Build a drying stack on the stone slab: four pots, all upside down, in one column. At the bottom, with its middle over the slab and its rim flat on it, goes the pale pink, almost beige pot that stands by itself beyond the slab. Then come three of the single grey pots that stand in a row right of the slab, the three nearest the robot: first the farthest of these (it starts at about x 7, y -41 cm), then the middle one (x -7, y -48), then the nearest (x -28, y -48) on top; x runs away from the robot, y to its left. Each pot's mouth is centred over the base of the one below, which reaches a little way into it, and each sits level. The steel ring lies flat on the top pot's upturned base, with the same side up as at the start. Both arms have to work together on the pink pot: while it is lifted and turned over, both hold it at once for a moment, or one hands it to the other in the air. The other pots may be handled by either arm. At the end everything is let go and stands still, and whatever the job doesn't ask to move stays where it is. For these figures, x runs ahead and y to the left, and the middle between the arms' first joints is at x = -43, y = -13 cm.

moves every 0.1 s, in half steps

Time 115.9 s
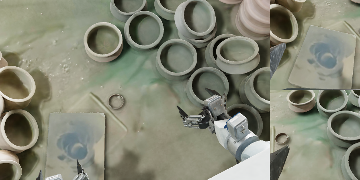C572 R541744323456556570584499554102e625671201 L447744272477559577596499529102e488669132

R491504509498500499460 L503500504501500498488
R482506518496500498460 L506498505500500496488
R467508535492502494461 L513496513502500487492
R458514544488502492480e484562568 L519492521504498484500e476508504
R447508552487502491492e479570586 L518490522504498479500e470512505
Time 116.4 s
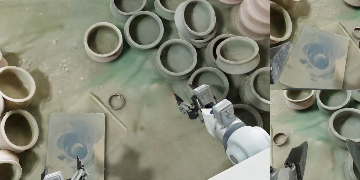C572 R535747330460564566585499553054e622680212 L451744275482560578595489530091e486670133

R451512549484500487500 L526492524505500473500
R448508550484502487500 L522490527505498469500
R452510552482502487500 L519490525505496464500
R452510552484498483500e558490768 L514490525507496463500e474516512
R455516554483498480500e513478750 L513494522507496463500e462512510
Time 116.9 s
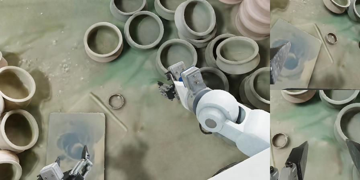C572 R523751340469579553586499550053e624688254 L458741281501559581585457531091e482675136

R455516558483498480500e471476714 L513498518504498466500
R458512562485500481500 L516496517505498464500
R456514556484502483500 L513496518505496462500e467512512
R456516556484502483500e429466632 L512498517504496462500e453508508
R458518557486508488500e426476599 L513502515503498463500
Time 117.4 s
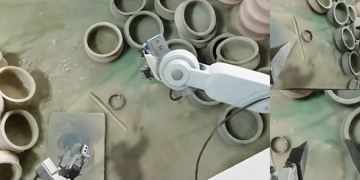C572 R512756351481590539586496550053e612683293 L462739286517553583566431530091e476678139

R461518559487514494500 L514500516505498464500
R461526550488522501500 L509500513505496464500e463506511
R461526550491530504500 L509500513505496462500e449502508
R466528546494534508500e445492533 L511506510503498463500
R468526542495534511500e458484535 L514504512504498462500
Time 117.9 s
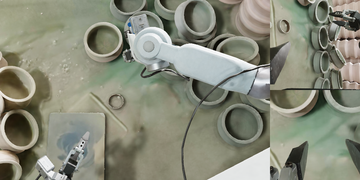C572 R500761364487593534596504527053e593684303 L466738290533538586534410527091e468681143

R477526542496530507500 L510500512505496462500e462506514
R472528533496530509500 L508502511504496462500e449500512
R472528529496532512500 L512506508503500463500
R478526529496532512500 L512504508504498462500
R481524524495530511500e464504500 L507504508504496462500e466506519
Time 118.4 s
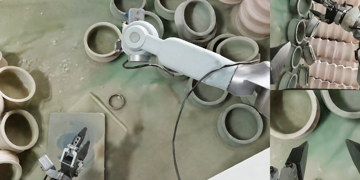C572 R493768372487593534599514500053e582686304 L469736293540520589498403523091e463683147

R485520521495530511500e468502502 L508504506505498464500e452500516
R492512516497518505500 L505510503501500480500
R491512509497518505500 L505508503500500482500
R489510513498522508500 L507500504503498481500e465496512
R489510508496518507500 L504502504502498483500e452490512
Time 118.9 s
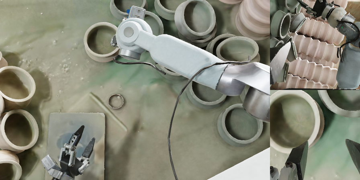C572 R490771375488593534596520480053e576687303 L470736294542509590478405520091e454683150

R494510508496520507500 L509506500500502487500
R494510508496524509500 L505502503503500486500
R493508505496520507500 L503502504502498487500e467494512
R496510503497516505500 L503504504499498493500e453486512
R495510502497516505500 L506504501500502496500
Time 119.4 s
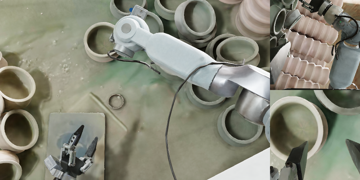C572 R489772378488593535589525463053e572688302 L471736295542504591468407519091e447682152

R497508501498510504500e497496505 L506500501
R498504499e503494508 Le489496504
R503500504 Le487496503
hold
hold
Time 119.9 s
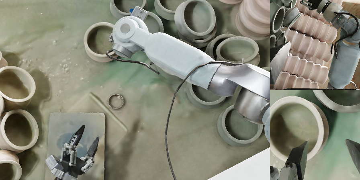C572 R488773377488593534588526461053e571687302 L471736295543503590467407518091e445681153

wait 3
R499508506
R498514513
R494532517
R490546520
R493556519
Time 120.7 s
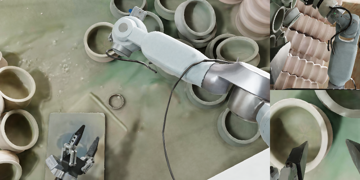C572 R487780382487593535588527461053e566686303 L471736295542503590467407518091e445681153

R497558519
R497558519
R500556518e447478512
R502542514499500497460e458478512
R505530512499500497460
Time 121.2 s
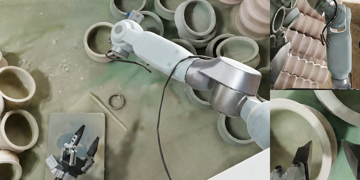C572 R485793386487593534588527461032e556682305 L471736295542503590467407518091e445681153

R503516504499500497460
R504506497500500500478
R496498498502500501489
R496498500500500500490
R496498500500500500490
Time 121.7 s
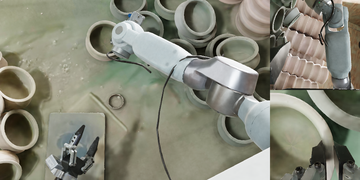C572 R487795386489593534588525460011e554682305 L471736295542503591467407518091e445681153

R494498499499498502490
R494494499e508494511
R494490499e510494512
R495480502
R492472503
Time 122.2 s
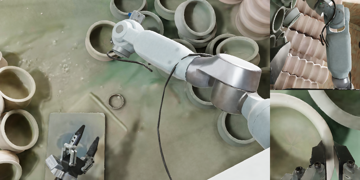C572 R487793386488594533588525461011e557681307 L471736295542503591467407518091e445681153

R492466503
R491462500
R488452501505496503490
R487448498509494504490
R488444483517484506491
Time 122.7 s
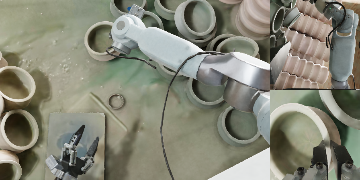C572 R486781386486591538589529465004e567682307 L471736295542503591467407518091e445681153

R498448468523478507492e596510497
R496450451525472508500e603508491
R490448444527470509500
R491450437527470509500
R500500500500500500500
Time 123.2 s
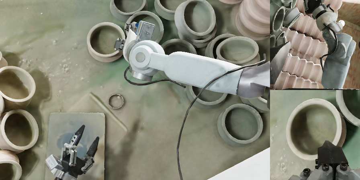C572 R487771378472581552592538490000e589684305 L471736295542503591467407518091e445681153

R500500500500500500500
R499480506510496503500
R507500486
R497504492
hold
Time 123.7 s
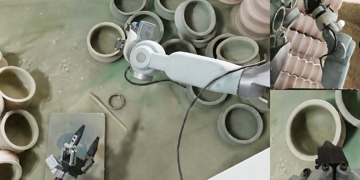C572 R487770379471579554592539491000e589684305 L471736295542503591467407518091e445681153

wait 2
R500504496495504497540
R504508493490510497540
R504508496481520497540
R509510500476528495524
R504504504476530495512
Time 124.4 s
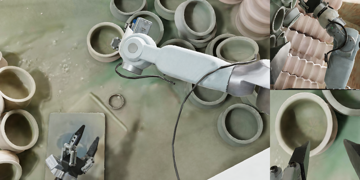C572 R488772376482588544590533471049e582684305 L471736295542503591467407518091e445681153

R507506504475530496505
R509506504481524497500
R509504504487518496500
R506504501492510498500
R502500505
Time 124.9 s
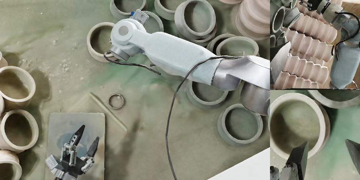C572 R489773375490593534585526454052e574684307 L471736295542503591467407518091e445681153

R504500504
hold
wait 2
R502508505
R502518510
R498536513
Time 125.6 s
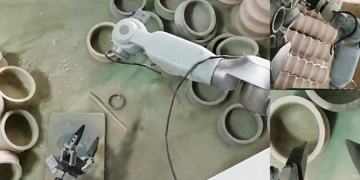C572 R489776377490593534584527453052e572684307 L471736295542503591467407518091e445681153

R495548515
R498556517
R501558521
R501558521
R502556519
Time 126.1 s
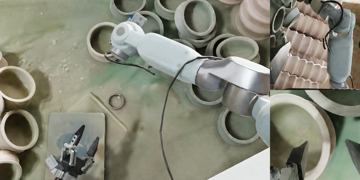C572 R487789382489593534584527454052e563683306 L471736295542503591467407518091e445681153

R504542513499500497460
R506530510500500496460
R504516506501500498460
R501506498500500500478
R501502498500500500489
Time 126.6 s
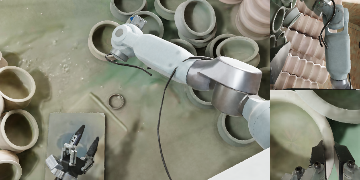C572 R488795383490593534585526453012e557682306 L471736295542503591467407518091e445681153

R500500500500500500490e504492509
R500500500500500500490e505492512
hold
R498496499
R498492499
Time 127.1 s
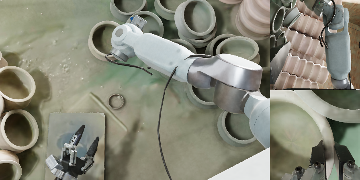C572 R488795383491594534585525453012e557681307 L471736295542503591467407518091e445681153

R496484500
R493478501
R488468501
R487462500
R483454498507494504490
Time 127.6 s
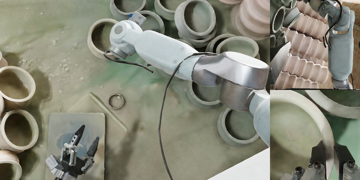C572 R488789383492594534585525453012e561681308 L471736295542503591467407518091e445681153

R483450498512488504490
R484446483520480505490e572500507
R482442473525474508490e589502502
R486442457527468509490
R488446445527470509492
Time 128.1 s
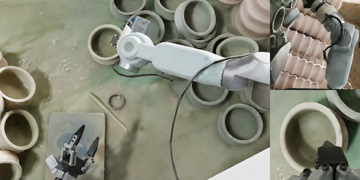C572 R487774380479584550590537477000e581681309 L471736295542503591467407518091e445681153

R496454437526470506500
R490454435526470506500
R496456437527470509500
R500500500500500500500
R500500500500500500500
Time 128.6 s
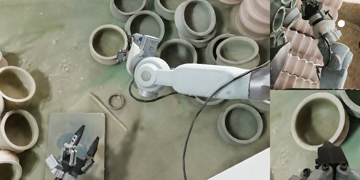C572 R486766372467574559591542498000e595681306 L471736295542503591467407518091e445681153

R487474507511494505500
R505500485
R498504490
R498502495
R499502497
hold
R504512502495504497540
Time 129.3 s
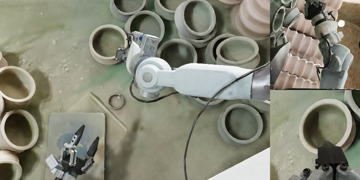C572 R486765372465572560590544501000e596680306 L471736295542503591467407518091e445681153

R508520506489510495540
R508520515481518493538
R506518519477522493519
R503508517487516496507
R506508514485516495500
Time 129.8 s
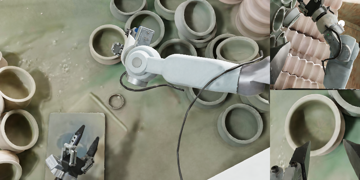C572 R489771373478583551591536480046e587681308 L471736295542503591467407518091e445681153

R509514509481518493500
R501504516485516495500
R503508513481518493500
R505510512478522491500
R503504513485518495500
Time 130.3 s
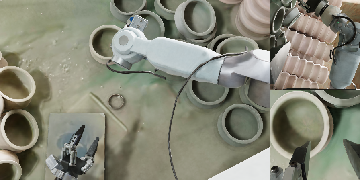C572 R489773374491592538588525460046e577681310 L471736295542503591467407518091e445681153

R504504513488514496500
R507508508487512496500
R503502508495506497500
R501498507
hold
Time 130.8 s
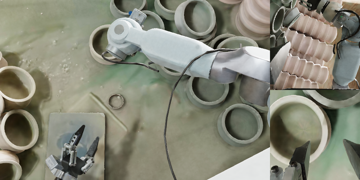C572 R490774375495594533586521453046e572680311 L471736295542503591467407518091e445681153

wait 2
R501508503
R499516506
R499534511
R499546515
R502554519
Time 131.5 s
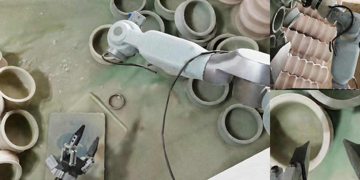C572 R489782377494594533586521454046e568680310 L471736295542503591467407518091e445681153

R503556521
R505552521
R506546519
R506530514
R504522511499502497460
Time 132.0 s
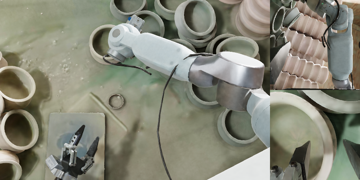C572 R489793381495594532586521453041e558681308 L471736295542503591467407518091e445681153

R502518510500502500460
R499512506500500500466
R498506504500500500484
R495502502500500500489
R493504501502500501489
